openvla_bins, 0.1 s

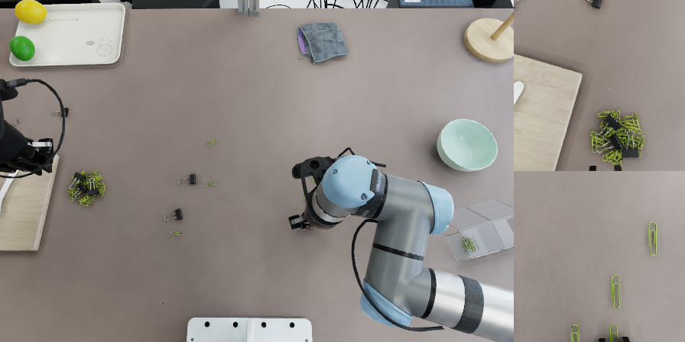R 133 121 777, 0 34 94, 97 -24 9, 18. L -444 -7 682, -1 34 94, 97 -24 9, 18. Camera 785, 1 -34 -94

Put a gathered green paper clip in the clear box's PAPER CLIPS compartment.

128 128 128 128 127 128 19 128 128 128 128 128 128 51
